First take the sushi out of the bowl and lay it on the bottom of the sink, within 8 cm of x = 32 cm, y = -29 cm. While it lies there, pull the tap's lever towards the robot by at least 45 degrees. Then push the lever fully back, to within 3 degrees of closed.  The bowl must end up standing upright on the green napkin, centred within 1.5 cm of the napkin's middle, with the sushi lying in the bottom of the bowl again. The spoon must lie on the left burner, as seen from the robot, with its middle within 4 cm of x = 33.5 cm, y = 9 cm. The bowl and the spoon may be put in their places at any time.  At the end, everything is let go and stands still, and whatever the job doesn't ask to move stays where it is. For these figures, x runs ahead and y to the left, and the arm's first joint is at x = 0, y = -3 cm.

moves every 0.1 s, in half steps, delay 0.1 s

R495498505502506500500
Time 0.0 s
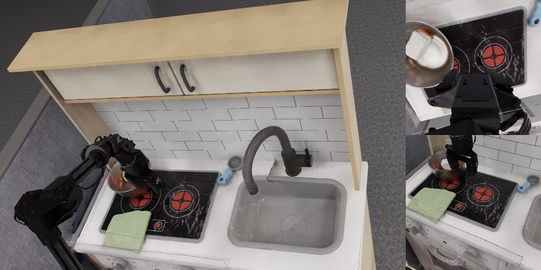C545 R398708414508600499412507547051

R488494510502510502500
R480492519503520507500
R470486529505526507500
R464490532504530509500
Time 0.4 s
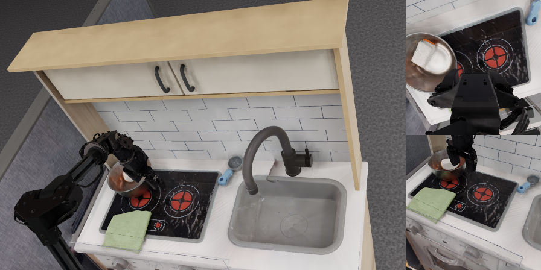C545 R397705417507600503418504558051

R459492533504530509500
R462494532504530509500
R462496532504530509500
R460500531502530509500
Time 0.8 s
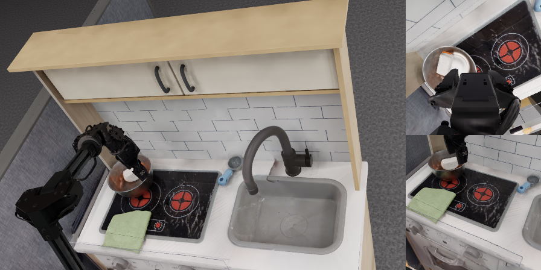C545 R391703425503600508435496576051

R462500530502526509500
R472502517501514506500
R477504514501514506500
R477506516501518506500
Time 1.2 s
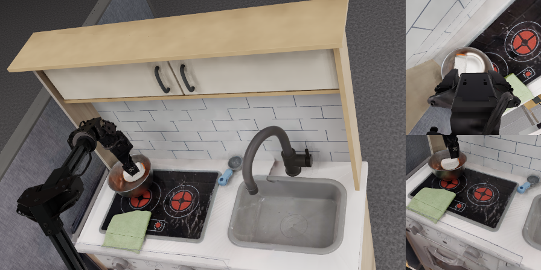C545 R386702430500599511450490586051

R475508514501516506500
R482506507501508504500
R487510504
R489512506
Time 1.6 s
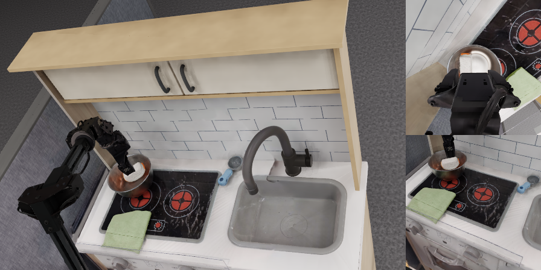C545 R384703433500599513459488591051

R489518504
R489516506
R489516506
R489510504
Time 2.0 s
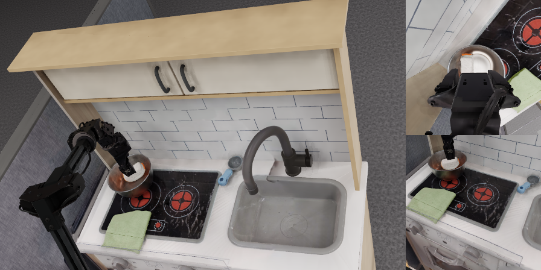C545 R383706434499599513460488591051

R492506501
R492502501
R494500501
R494500501
R494502501
R494500501
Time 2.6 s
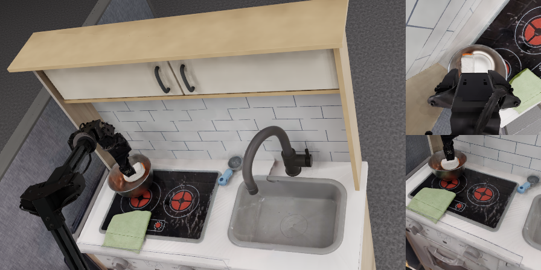C545 R383706434499599513460488591051

hold
hold
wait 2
R498510502500494502500
R495518505499488504500
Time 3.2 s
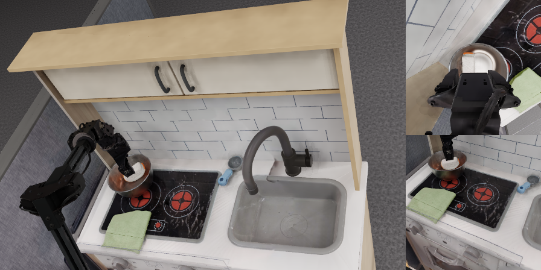C545 R382707434498599512459488591051

R499528508499488504500
R499532508500490502500
R501536508
R499538508
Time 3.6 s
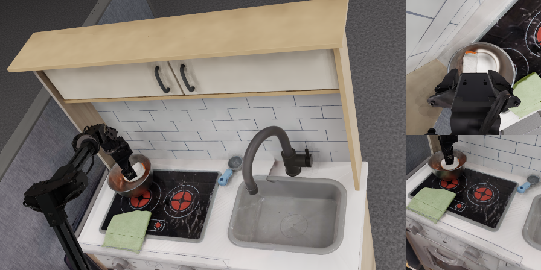C545 R380712435495599511453488587051

R501538506
R499536504
R500522500500500500492
R500510498500500500492
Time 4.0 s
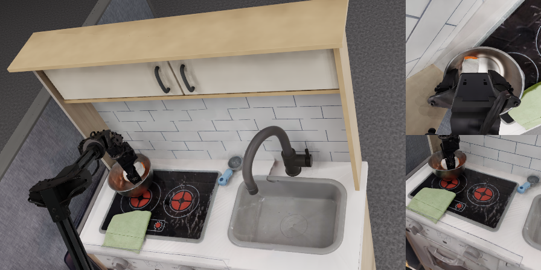C545 R380718437495599512453487587049

R498502500500498500484
R498502500500498500484
R500502498500500500484
R500502498500500500484
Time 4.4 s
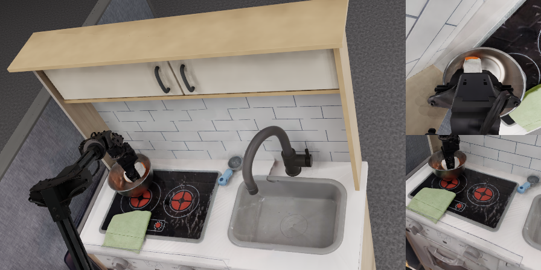C545 R380719437495599512453487587029

R500500500500500500484
R500498502500500500484
R500502500500500500492
R502502498500500500492
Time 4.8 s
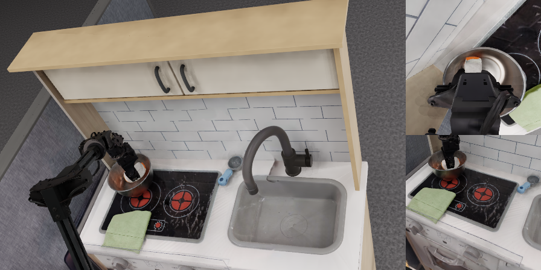C545 R380719437495599512453487587026

R503482496500500500492
R503462496
R503438494506500499490
R505416497513500496490
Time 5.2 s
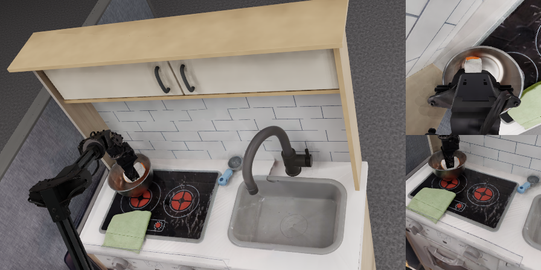C545 R380716436495599512453487587025

R505420497515500495490
R505436495515500495490
R503466494507500495490
R503486496
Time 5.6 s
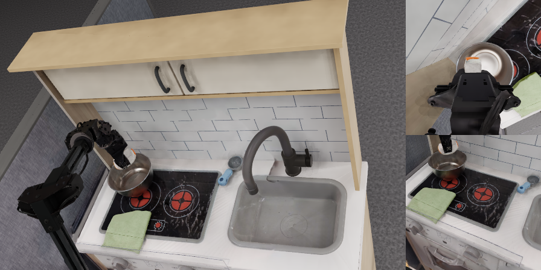C545 R380703436495598522452479585025

R505496497
R503496496
R504496499
R504498499
R502498498
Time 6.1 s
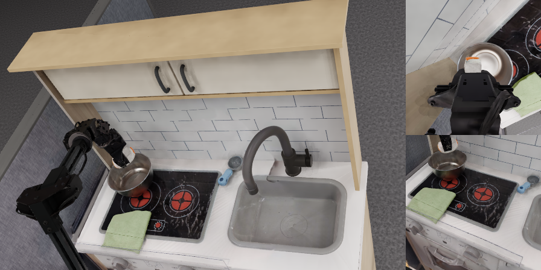C545 R380702436496597522452479585025

hold
hold
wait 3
R513500486
R527500473498500500490
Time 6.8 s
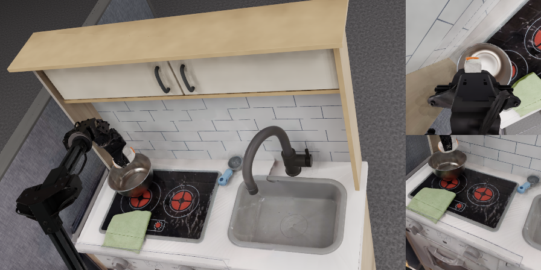C545 R381702436497598522452479585025

R544500461496500501490
R555498455496502501490
R561498454
R557500456498504502490
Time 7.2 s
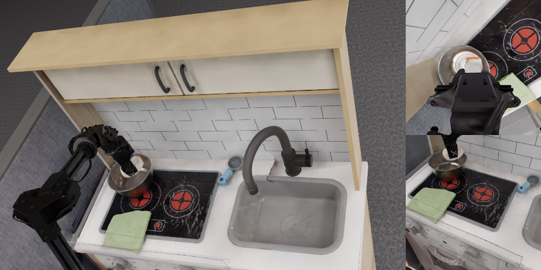C545 R388703427498599517450485585025

R557500454498504502490
R559500454498504502490
R540500473
R538502472499506504490
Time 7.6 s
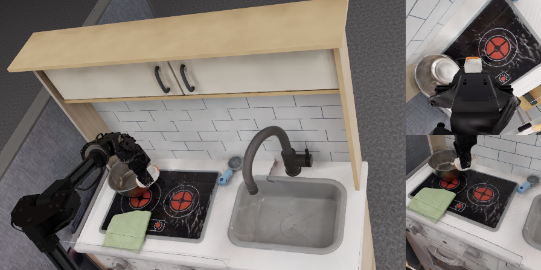C545 R399703417499599514450488586025

R546506460497502504490
R558508452498504502490
R540504473500506502490
R538504472500506502490
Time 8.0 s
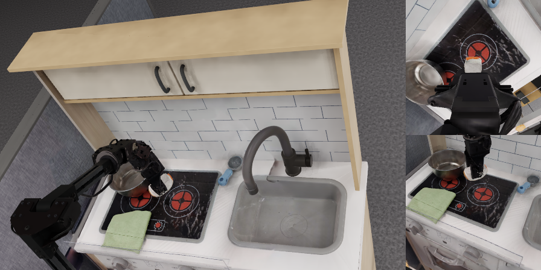C545 R407704410499599510450491586025

R546508460498502502490
R556510451498506502490
R540504471500506502490
R538506470500506502490
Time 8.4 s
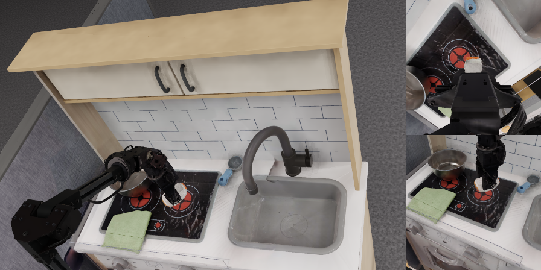C545 R415705402499600507450493587025

R546508460498502502490
R556510449498506502490
R538506468500506500490
R538506468500506500490
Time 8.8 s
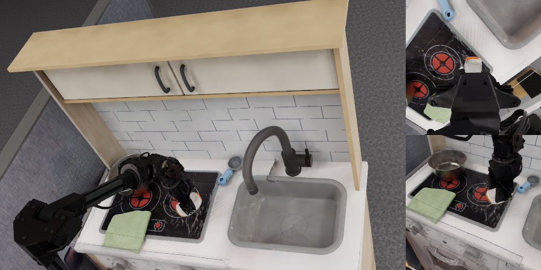C545 R423707394499600504451496587025

R548508460498502500490
R558510450496504499490
R539508467
R542510471498506500490
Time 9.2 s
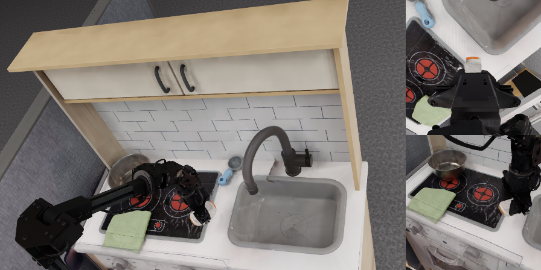C545 R431708387499600503452497588025

R556512464496502499490
R569512458
R546510472
R550510481
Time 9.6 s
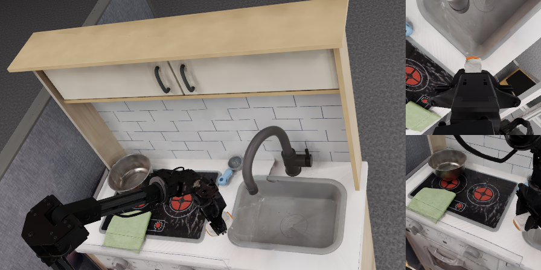C545 R440709380498600501452499588025

R567510480
R576514473
R549510479
R551512487
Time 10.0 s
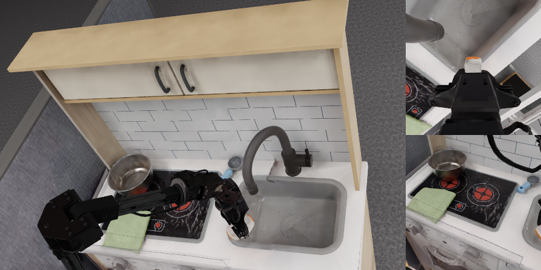C545 R451711377499600501452499588025

R567514492
R578518488
R573520503
R567524523
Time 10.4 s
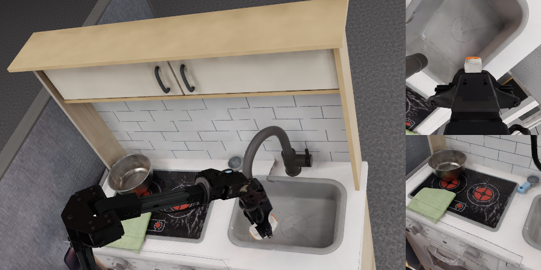C545 R463712376501600502453499588025

R561528532
R550540536
R541548540
R531546532
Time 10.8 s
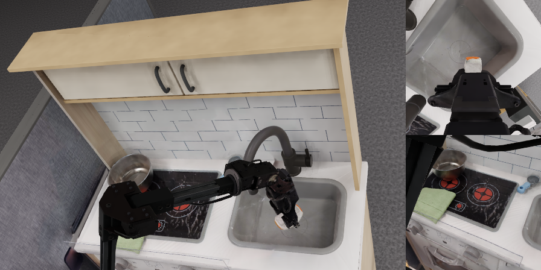C545 R476717383501600502453499588025

R515554519
R504558509
R504556503
R504538503
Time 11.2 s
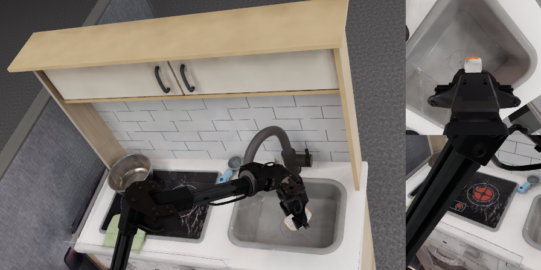C545 R478726386499600501453499588025

R502530502
R502528502
R502528502
R502526500
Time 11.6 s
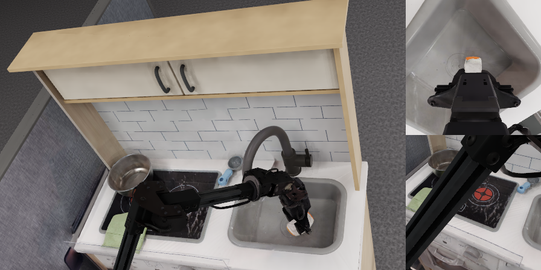C545 R478731386499600501453499588025

R500518502
R502516502
R502518502
R500520502
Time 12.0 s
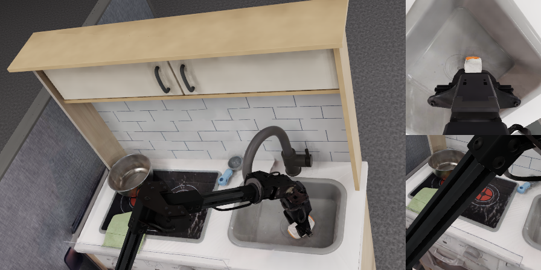C545 R478734386499600501453499588025

R502520502
R502514502
R502510502
R502506502500500500524
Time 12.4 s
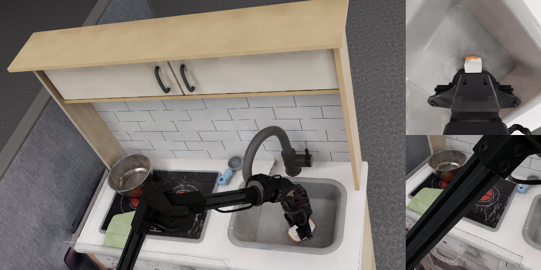C545 R478736386499600500453499588025

R502506502500500500524
R504504503500500498515
R502504502
R502504502
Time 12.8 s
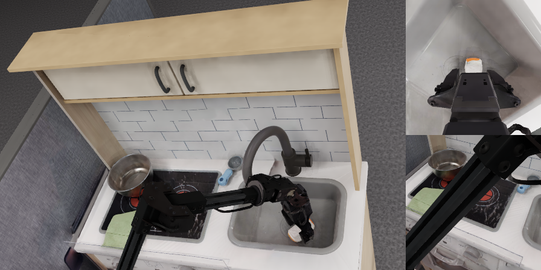C545 R478737386499600500453499588047

hold
hold
hold
hold
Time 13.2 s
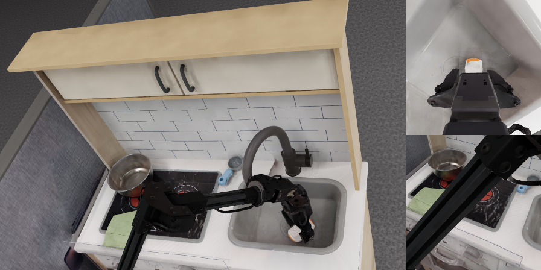C545 R478737386499600500453499588047

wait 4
R500490500502506502500
R500482500504512503500
R500464502510524502500
R498454500511532504500
R498444502513536505500
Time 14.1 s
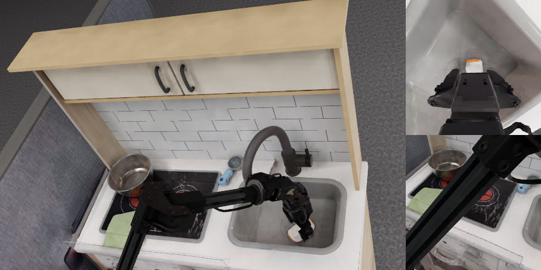C545 R479734387500600503462497592047

R498446500513538506500
R498450500513538506500
R499450504513536506500
R502452511513536506500
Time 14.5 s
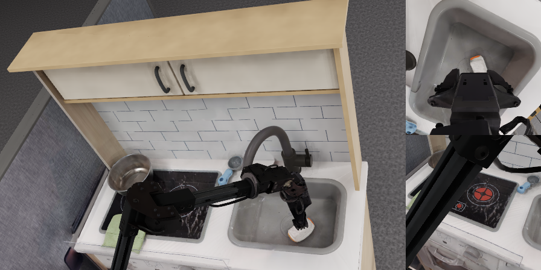C545 R480724389500599512487488598047

R505452515513536505500
R507454520513536506500
R511452527513536505500
R511456530514534503500
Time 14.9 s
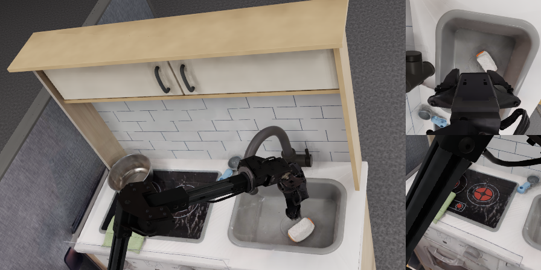C545 R481716392501598519515481597047

R510456532513534505500
R510456534515534505500
R510458536515534505500
R505464540513532505500
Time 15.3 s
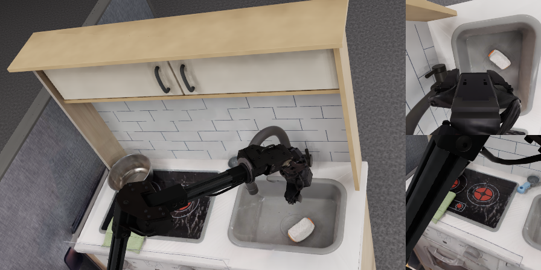C545 R485708397506596527541473587047

R506466542513530505500
R504480543509518506500
R504492543504504503500
R503502537
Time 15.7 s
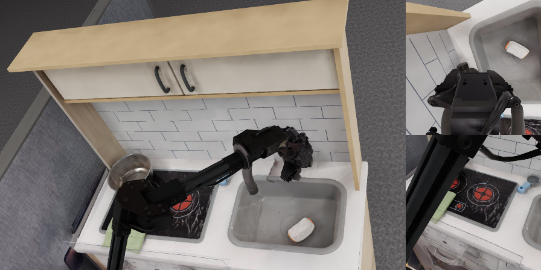C545 R488700405513593534556465575047

R498508530
R498508522
R499508518
R499510514
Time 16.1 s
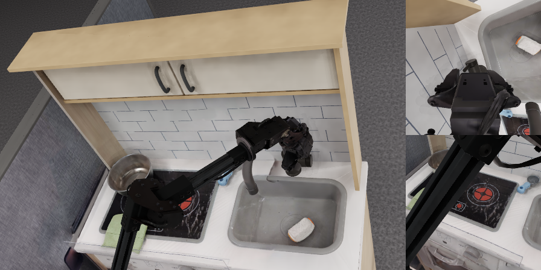C545 R489700411512593535556465575047

R498512512
R498512512
R498510512
R497508508
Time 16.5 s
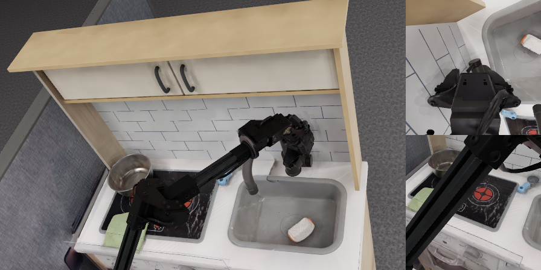C545 R490702414512593535556465575047

R495506503
R496502499
R496502497
hold
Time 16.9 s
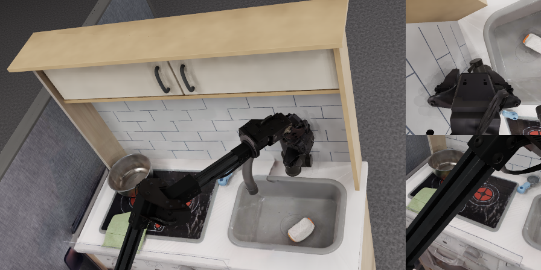C545 R490702415511593535556465575047

R496504497
hold
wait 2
R502514498
R506524501
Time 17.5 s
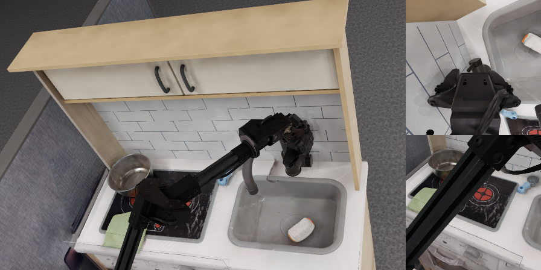C545 R490702414511593535556466575047

R507532497
R503536494
R503518486507502497500
R497510475508500499500
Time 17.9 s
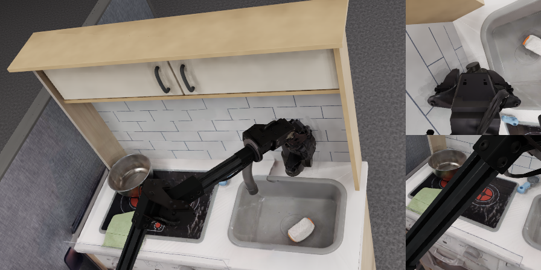C545 R490708414511593534556466575047

R495506473513500498500
R497500473517502497500
R499500482511504498500
R501502484511502498500
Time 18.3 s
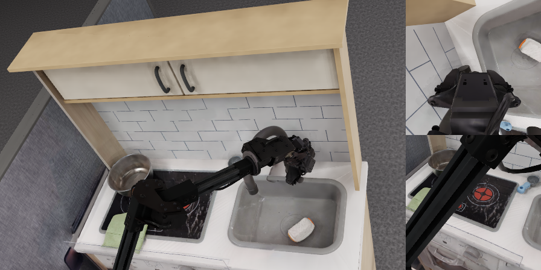C545 R489711411512591540555460574048

R501504484514502499500
R500508480513504498500
R499504482509502498500
R499506482508502499500
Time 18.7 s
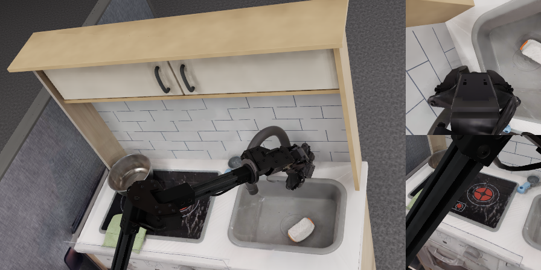C545 R488712409514587547553453571048

R501510482510504500500
R501510484510504500500
R501508486506504499500
R502504488
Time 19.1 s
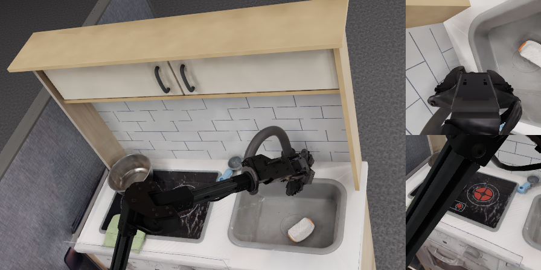C545 R488713408515584553552448568048

R503502492
R503502492
R503500492
R503500492
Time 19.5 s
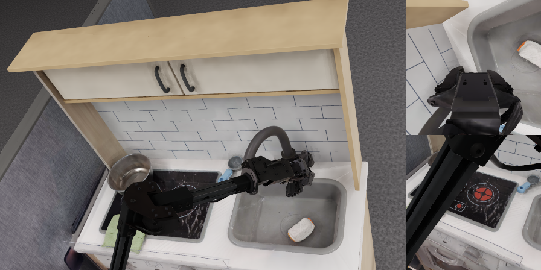C545 R488713407515584553553448567048

R503500496
R503500496
hold
hold
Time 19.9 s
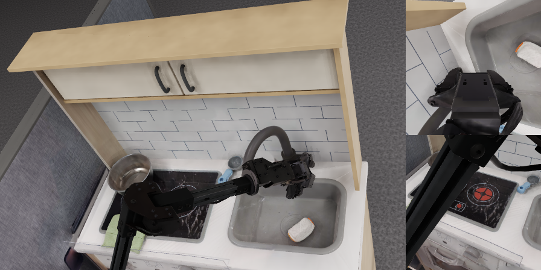C545 R488714406515584553553448567048

hold
R508494514506500499500
R515490527511500498500
R521484539513498496492
R520484546515498495492
R507482540511496496488
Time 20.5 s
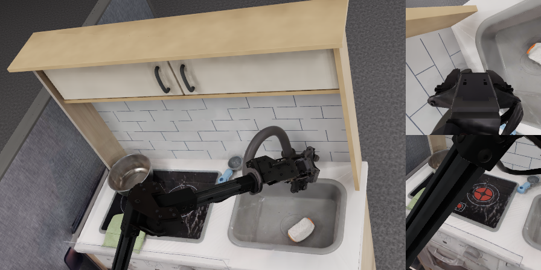C545 R492711410518579559554442562043

R498478530507496497491
R495476528507498497486
R496468532509498496489
R497468540509496496494
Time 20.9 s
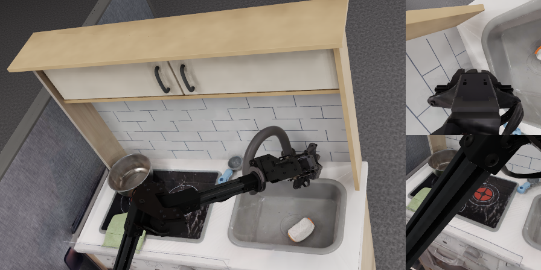C545 R493710411517578561554441560026

R500470545507496495500
R498476542507496497500
R495484536
R498486530
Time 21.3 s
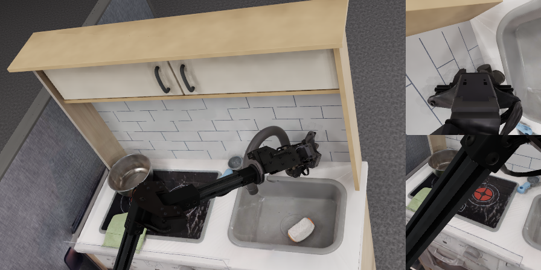C545 R494706416519574564552437557023

R499488526
R496488522
R494488521
R494488521
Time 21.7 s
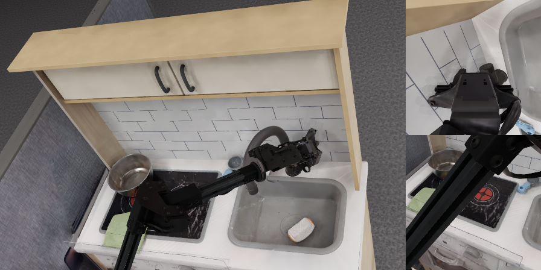C545 R494705417518575564553438558023

R494490521
R494490521
R497488518
R495490515
R495492513
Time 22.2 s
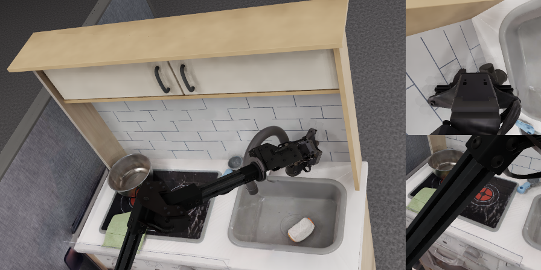C545 R494705417518575564553438558023

R495492513
R495492513
R495494513
R495494513
R498492512
R498492512
R495492513
R496494511
R498492512
R498492512
R495494513
R495494513
R498492512
R492482497
R489470482
R483474468498496500500
R482474454496494499500
R487492449488484498500
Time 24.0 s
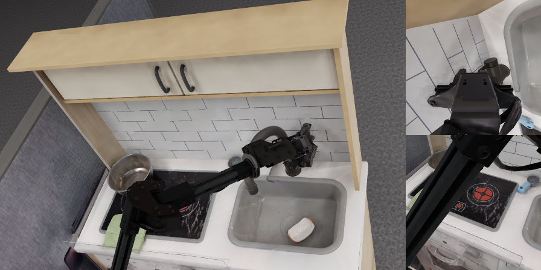C545 R492700417519573565549435559023

R487514449480474500500
R494522446476472498508
R496522444474474497508
R494526444474474497509
